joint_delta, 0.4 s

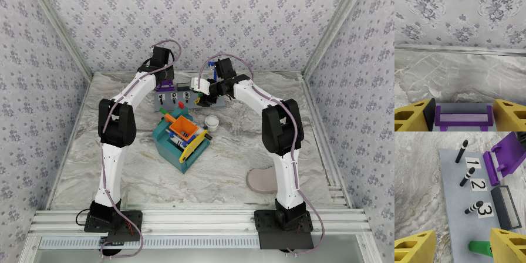R joints 23 128 105 -27 -32 -59, 493 -1 126, 29 70 -65, 94 -8 33, 46. L joints -18 140 125 -28 -16 -14, 632 162 130, 75 7 -66, 8 -100 -1, 49. Camera -112 -3 855, 50 1 -86, 0 -100 -1

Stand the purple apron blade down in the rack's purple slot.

R500500500500500500501 L500488489498500501458
